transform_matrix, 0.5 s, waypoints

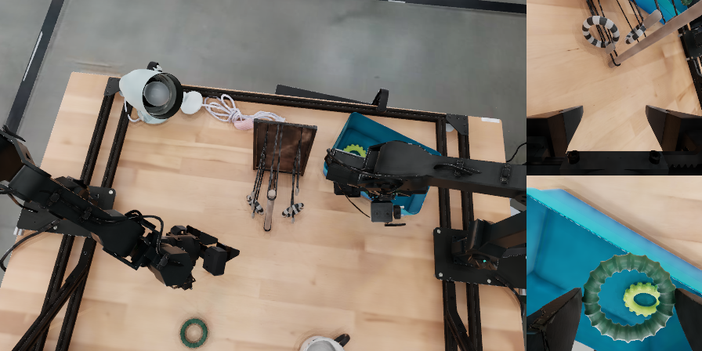R 114 -220 121, 27 -18 -95, -7 98 -21, 63. L -59 106 80, 23 -72 -66, -34 -69 64, 79. Camera -168 18 910, 32 2 -95, 11 -99 2
right matrix: -0.960 -0.071 0.271 0.114 -0.123 0.976 -0.180 -0.220 -0.252 -0.206 -0.946 0.121; gripper: 0.063
left matrix: 0.912 -0.339 0.229 -0.059 -0.077 -0.691 -0.719 0.106 0.402 0.638 -0.656 0.080; gripper: 0.079

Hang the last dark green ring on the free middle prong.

right matrix: -0.748 -0.163 0.643 0.015 -0.032 0.977 0.211 -0.142 -0.663 0.138 -0.736 0.138; gripper: 0.022
left matrix: 0.975 0.079 -0.207 -0.155 -0.024 -0.892 -0.452 0.139 -0.221 0.445 -0.868 0.069; gripper: 0.080
